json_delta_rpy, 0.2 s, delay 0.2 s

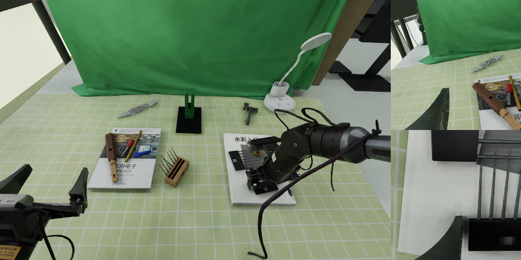R 252 -185 30, 5 2 -100, 24 -97 -1, 86. L 183 315 182, 99 8 -8, 6 -98 -18, 100. Camera 13 38 515, 67 -2 -74, 1 -100 4

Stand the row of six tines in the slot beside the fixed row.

{"right": {"position": {"x": -0.2, "y": -0.2, "z": -0.3}, "grip": 0.86}}
